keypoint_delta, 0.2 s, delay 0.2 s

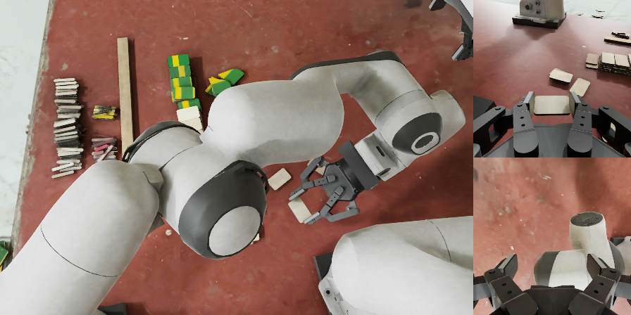R 324 609 401, 1 100 -2, 23 -2 -97, 85. L 135 903 189, -75 49 -44, -51 0 86, 44. Camera 966, 0 95 31, 100 0 0

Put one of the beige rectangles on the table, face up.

R500500500500500500500500500 L502502500522501465481501534
